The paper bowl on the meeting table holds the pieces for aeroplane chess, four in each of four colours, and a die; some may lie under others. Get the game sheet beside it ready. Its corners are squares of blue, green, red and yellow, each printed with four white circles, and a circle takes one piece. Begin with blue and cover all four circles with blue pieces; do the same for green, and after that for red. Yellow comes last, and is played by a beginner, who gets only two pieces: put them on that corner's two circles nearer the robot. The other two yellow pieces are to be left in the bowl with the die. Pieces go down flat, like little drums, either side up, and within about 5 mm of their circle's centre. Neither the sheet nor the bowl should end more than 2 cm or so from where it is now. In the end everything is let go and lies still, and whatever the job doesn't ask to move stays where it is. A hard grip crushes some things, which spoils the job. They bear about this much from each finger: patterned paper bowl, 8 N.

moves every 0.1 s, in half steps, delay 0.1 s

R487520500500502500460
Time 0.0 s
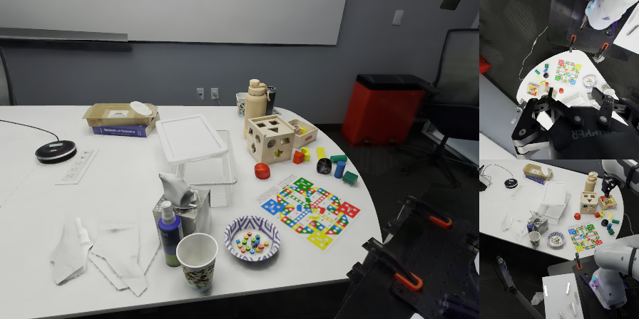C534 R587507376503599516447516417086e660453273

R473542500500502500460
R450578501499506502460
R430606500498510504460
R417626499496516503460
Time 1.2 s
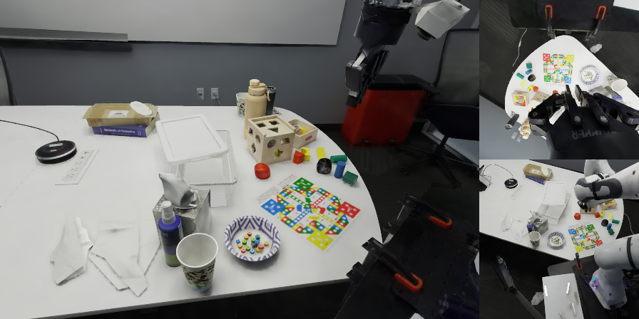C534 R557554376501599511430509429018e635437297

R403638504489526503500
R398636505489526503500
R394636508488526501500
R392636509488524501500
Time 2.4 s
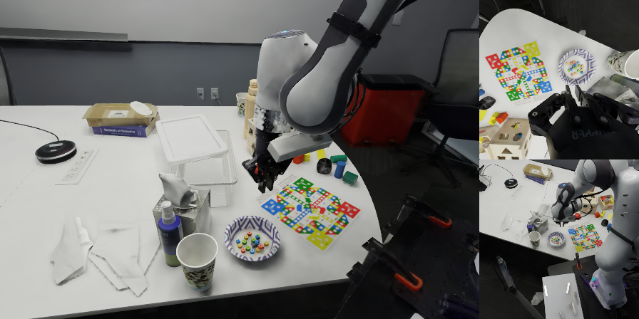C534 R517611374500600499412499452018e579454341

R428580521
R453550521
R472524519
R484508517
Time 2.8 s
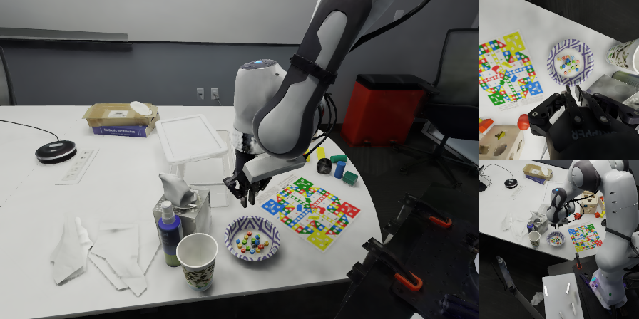C534 R509621374500600498412499453018e570463345

R493500514
R494498511
R497498510
R496498507
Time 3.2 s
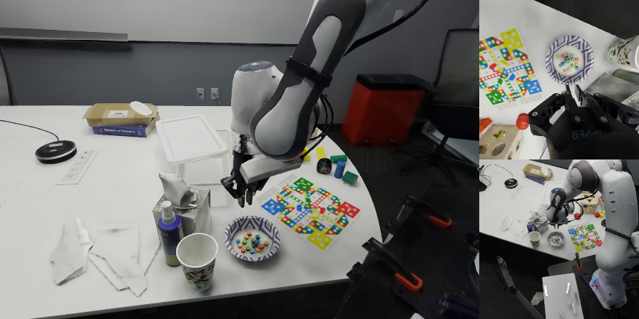C534 R508621376500600499412500453018e569464345

R498500504
hold
hold
hold
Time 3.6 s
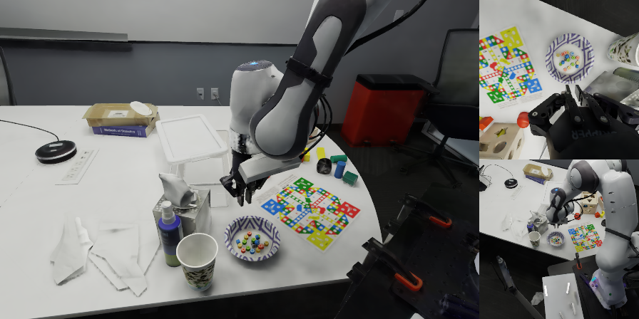C534 R508621376500600500412500453018e569464345

hold
R510516485498478499506
R521530468498456499506
R538556441497430501500
R553574417496412503500
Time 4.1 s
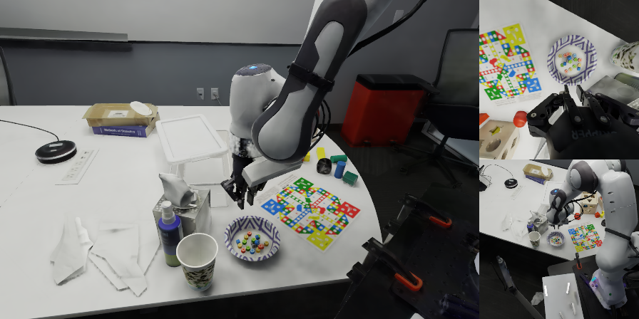C534 R510624374502600501420502440025e568466345

R558580411496414503500
R555578416496422503500
R538562445496448503500
R522548471499468502500
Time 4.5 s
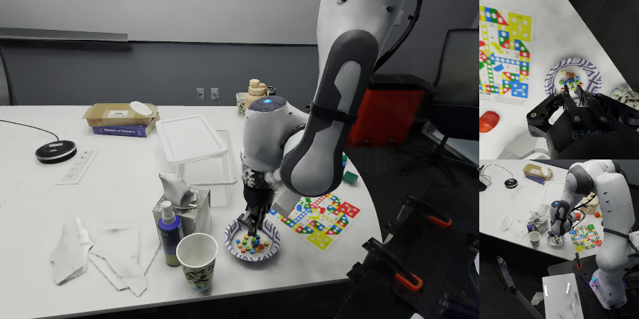C534 R518638361502600500449500414025e563472346

R510526489501482503500
R503510499501490503500
R496500503501492503500
R495496504501494503500
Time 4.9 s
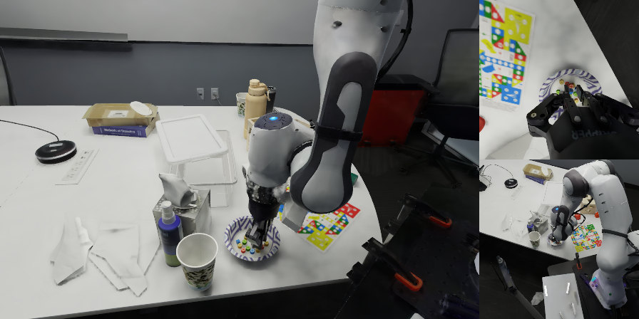C534 R519641360502600500452501412025e561475346

R495496504501494503500
R498496504499494502500
R499496502
hold
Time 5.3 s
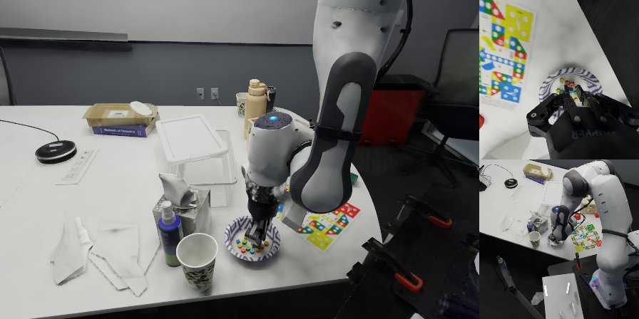C534 R518641360501600500454501411025e561475346

hold
hold
hold
hold
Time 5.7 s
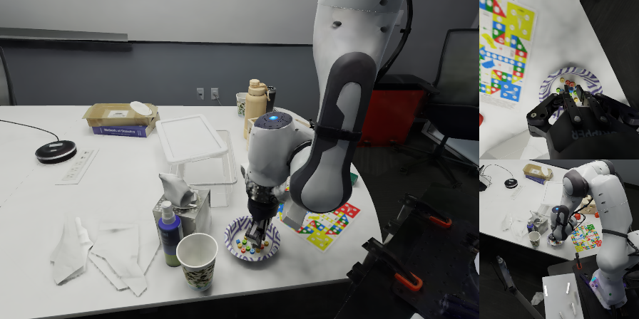C534 R519641361501600500455501411025e561475346

R499496497
R500496496
R500498496
R500498496
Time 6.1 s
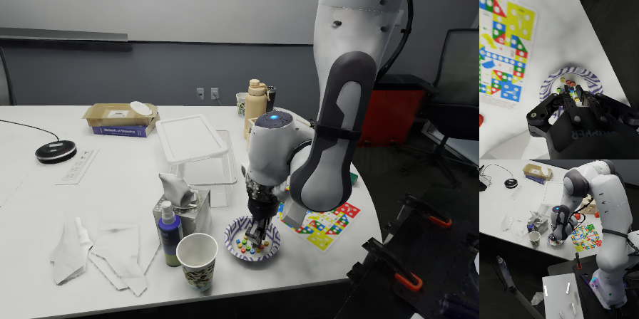C534 R518641360501600500455500411025e561475347

hold
hold
hold
hold
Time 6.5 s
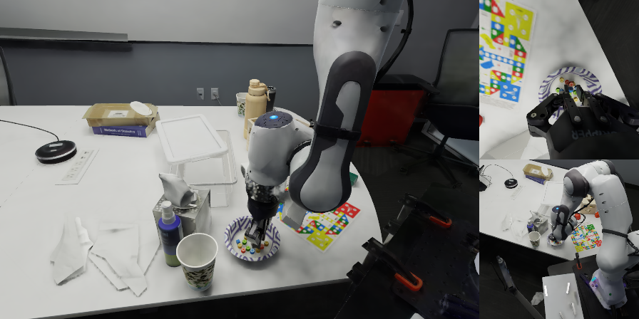C534 R519641360501600499454500411025e561475347

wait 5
R502500501
R499504502
R502506501
R503510499
R503510499
R503510499
R502510501
R502508501
R500508500
R499508502
R499508502
R499506502
R496504503
R495504502
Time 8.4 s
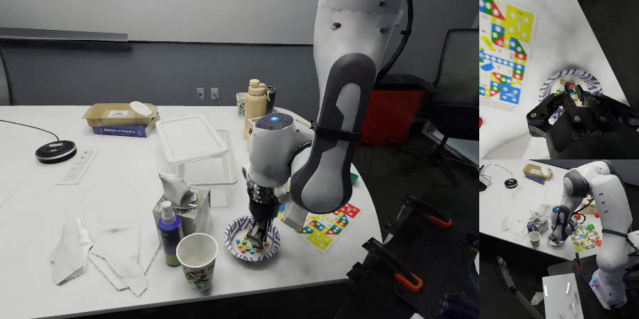C534 R519641360501600499454500411025e561476347

R492502503
R492502503
R495502502
R496502503
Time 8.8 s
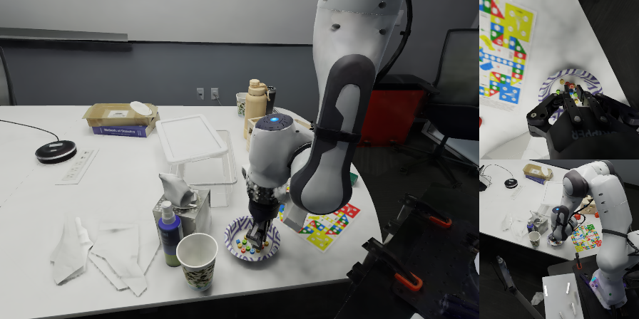C534 R519642360501600499455500411025e561476346

hold
hold
hold
hold
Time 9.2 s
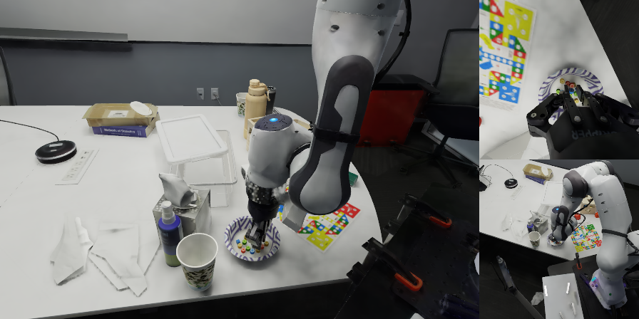C534 R518642360501600500455500411025e561476347

hold
R500498500500500500475
R500498500500500500475
R500498500500500500479
R500498500500500500488
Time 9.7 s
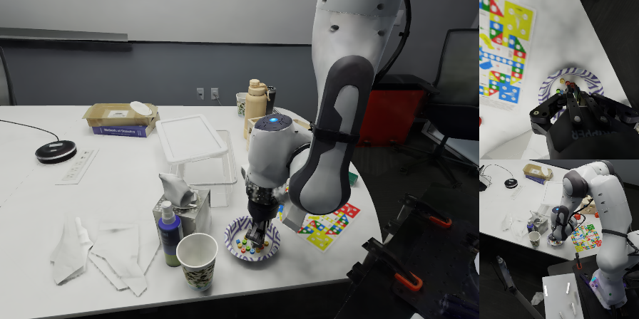C534 R518642360501600500455500411011e561476346

R500472500500500500489
R500446500500500500489
R513422523496504498490
R530406543493506492490
R555420572482514479490
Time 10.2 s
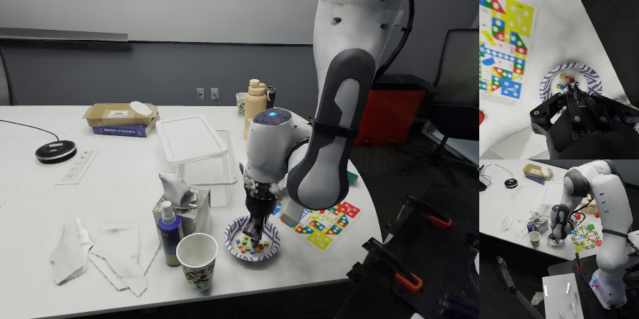C534 R517637363500600499453500412011e565473349

R570438591473518470490
R572460601462522460490
R563478603457522453490
R551492601454522449490
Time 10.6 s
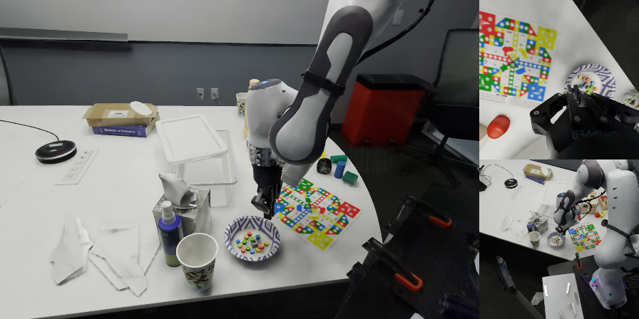C534 R529629378518597484443497418011e574471358

R539506597453522448490
R531534591458522451490
R530558590463522454490
R521586572474518464490
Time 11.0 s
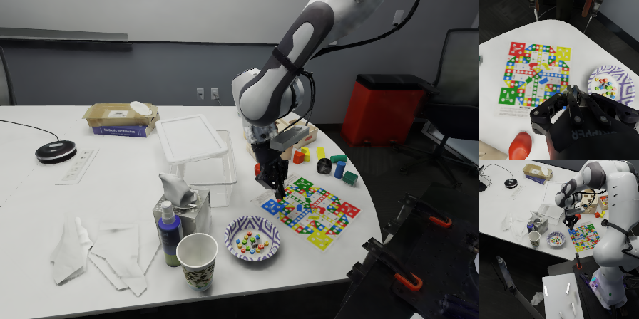C534 R536628393539584463433498425011e575483367

R513604552483514473490
R505594530489508483490
R501576516494504490490
R496540512497502494490
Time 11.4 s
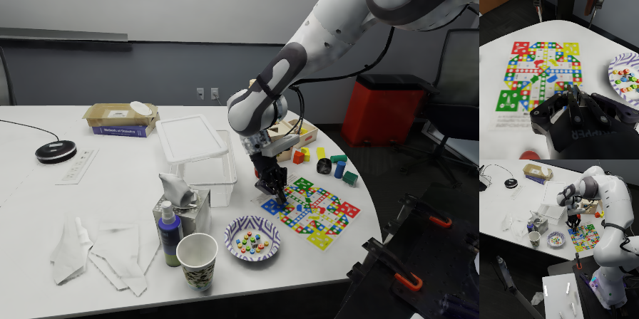C534 R539643398544578455429499429011e572502372

R497512510498500495490
R499496511
R501496507
R505496507
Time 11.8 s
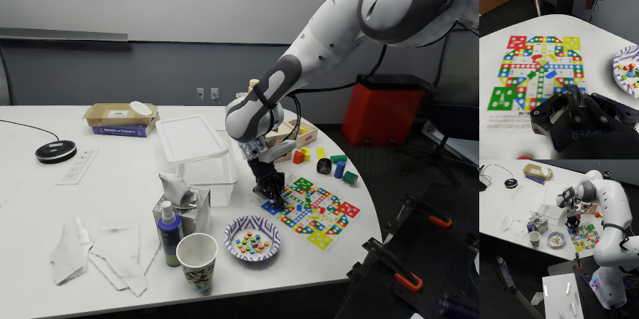C534 R537645399544578455429499429011e571507372

R507496504
R507496504
R505498503
hold
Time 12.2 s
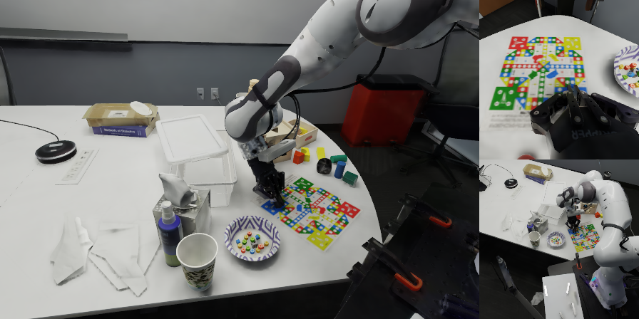C534 R538645399545577454429500429011e571508372

hold
hold
hold
hold
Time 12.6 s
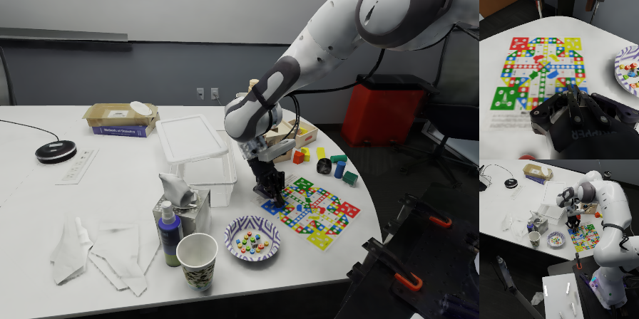C534 R538645399545576454429500429011e571508372

R501498498500500500514
R501498498500500500508
R501498498500500500508
hold
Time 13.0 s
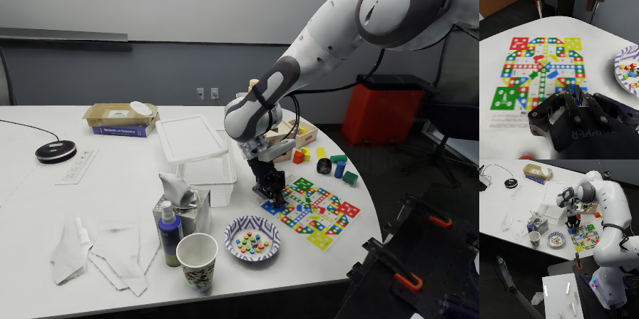C534 R538645399545576454429500429018e571508372

hold
hold
R501476498500500500512
R501452498500500500512
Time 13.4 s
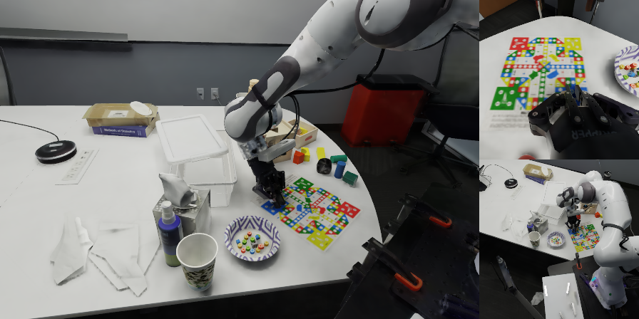C534 R538645399546576454429500429022e571507372

R498422495498496504509
R497400489497490510500
R489396465494470529500
R483402442492450545500
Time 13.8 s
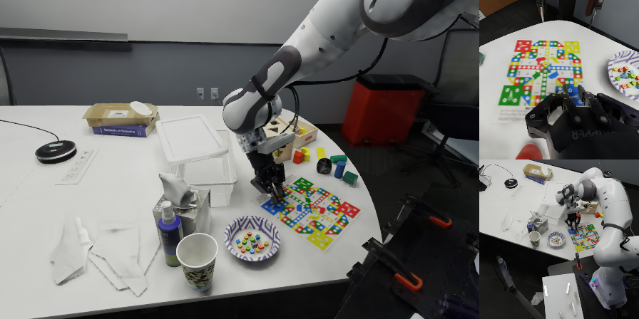C534 R536636400545578456433496426030e572500371

R476430420499432563500
R480450408508422572500
R485468400518412573500
R489476395524406571500
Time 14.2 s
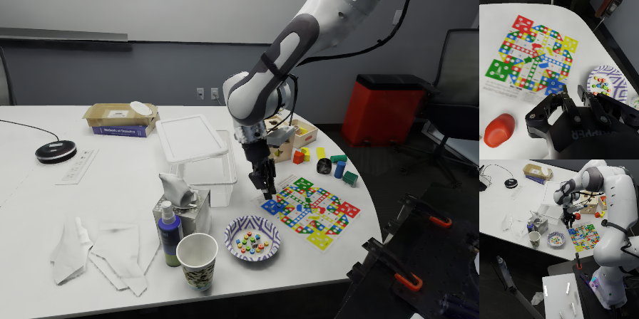C534 R527630391529591470466480408030e575483368

R489480392527402566500
R484480392528400560500
R479488399525410547500
R474498403522420536500
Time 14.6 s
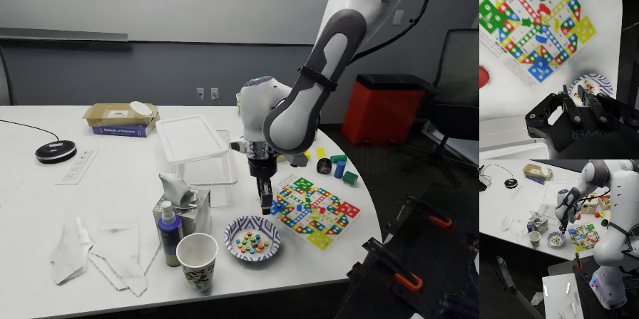C534 R523632378509599492517490402030e576473362

R479522428515444524500
R482542452509466514500
R486546475504482509500
R489550487501492507500
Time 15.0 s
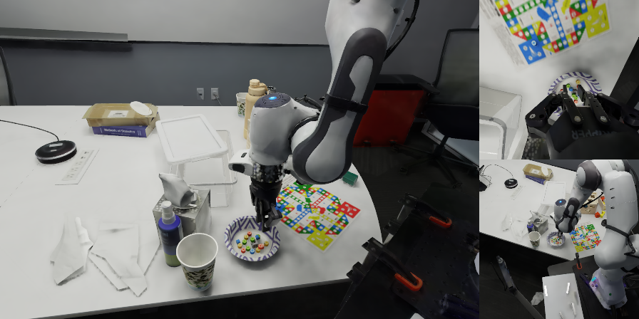C534 R522638369504600500539498408030e570474356

R485536494500496509500
R482522495500496509500
R480508494500498509500
R481500493501498507500
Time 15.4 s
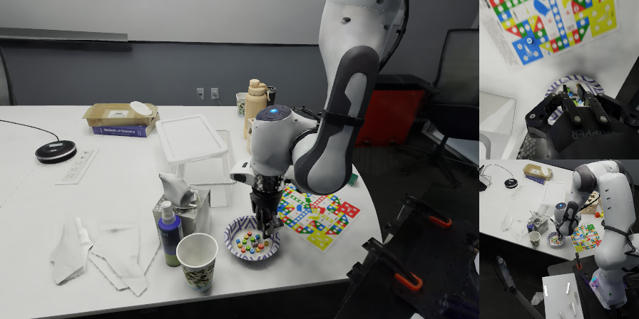C534 R522642369504600499540498408030e568477356

R481498493501498507500
R482498491501498507500
R487500491499498506500
R492500494
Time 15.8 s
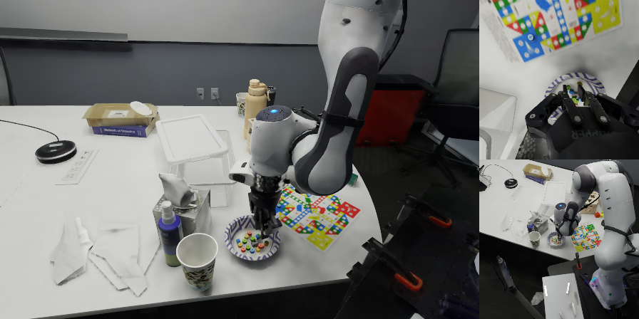C534 R520641369501600500541499409030e567477356

R497502496
hold
hold
hold
